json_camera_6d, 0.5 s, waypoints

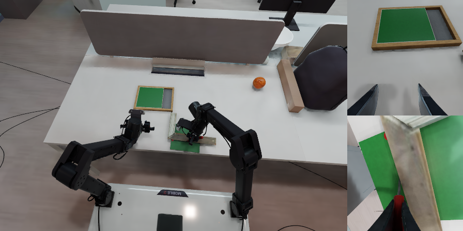R 90 127 966, -26 62 74, 39 -63 67, 14. L -177 32 996, 8 -40 91, 100 9 -4, 54. Camera 934, 1 -53 -85
{"right": {"position": [0.090, 0.127, 0.966], "rotation": [-0.886, -0.458, 0.078, 0.386, -0.634, 0.670], "gripper": 0.014}, "left": {"position": [-0.177, 0.032, 0.996], "rotation": [0.065, -0.911, -0.408, 0.995, 0.090, -0.042], "gripper": 0.054}}

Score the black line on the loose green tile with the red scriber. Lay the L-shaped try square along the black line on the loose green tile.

{"right": {"position": [0.121, 0.131, 0.964], "rotation": [-0.881, -0.451, 0.142, 0.424, -0.622, 0.658], "gripper": 0.000}, "left": {"position": [-0.177, 0.032, 0.996], "rotation": [0.065, -0.911, -0.408, 0.995, 0.090, -0.042], "gripper": 0.054}}
